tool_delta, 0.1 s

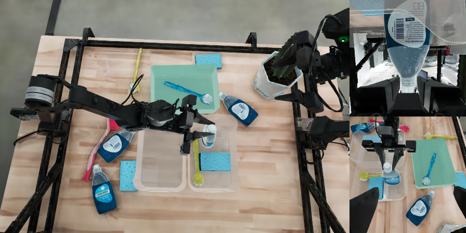R 253 575 269, -68 73 4, 5 0 100, 79. L 112 775 201, 98 19 -11, 12 -1 99, 27. Camera 939, 0 95 30, 100 0 0

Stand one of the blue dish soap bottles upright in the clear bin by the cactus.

R500500500500500500501 L516500504499500500473
